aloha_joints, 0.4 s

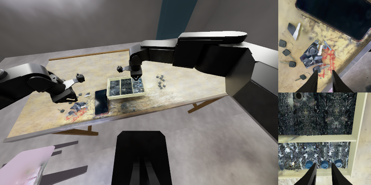R joints -75 5 96 -66 -71 34 75, 571 48 72, 0 1 -100, 99 13 0, 22. L joints 19 -75 -33 118 70 -12 -85, 393 359 119, 0 0 -100, -74 -68 0, 20. Torso joints 20. Base. Camera 220 27 478, 51 0 -86, 0 -100 0
[0.334, -1.313, -0.580, 2.060, 1.222, -0.207, -1.482, 0.20, -1.314, 0.095, 1.670, -1.155, -1.241, 0.590, 1.305, 0.22, 0.020, 0.000, 0.000, 0.000]

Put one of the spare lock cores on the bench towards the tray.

[0.334, -1.313, -0.580, 2.060, 1.222, -0.207, -1.482, 0.21, -1.323, 0.083, 1.753, -1.146, -1.261, 0.539, 1.238, 0.23, 0.020, 0.000, 0.000, 0.000]
